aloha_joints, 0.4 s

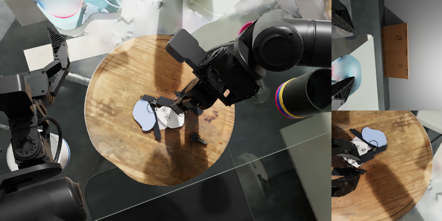R joints -41 -34 81 -93 -96 47 -40, 278 -53 38, 4 22 -98, 51 -84 -16, 32. L joints 20 8 1 -108 5 7 -5, 485 232 219, 96 -11 -24, -12 -99 -1, 95. Camera 203 141 867, 7 -18 -98, -32 -94 15
[0.356, 0.133, 0.019, -1.889, 0.087, 0.123, -0.091, 1.00, -0.712, -0.587, 1.407, -1.617, -1.683, 0.821, -0.694, 0.33]

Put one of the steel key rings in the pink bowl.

[0.356, 0.133, 0.019, -1.889, 0.087, 0.123, -0.091, 1.00, -0.712, -0.586, 1.410, -1.618, -1.675, 0.820, -0.686, 0.13]
